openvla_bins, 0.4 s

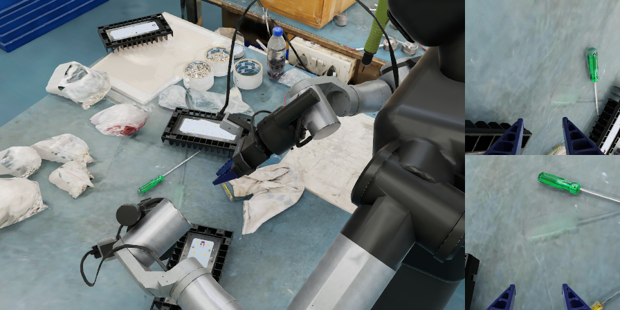R -35 51 1230, -77 49 40, 16 -46 87, 41. L -164 152 1124, -16 8 98, -34 -94 2, 34. Camera 1004, 0 -69 -73

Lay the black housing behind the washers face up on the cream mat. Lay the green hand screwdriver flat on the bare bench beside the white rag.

127 115 139 155 130 131 103 123 109 159 118 123 110 83
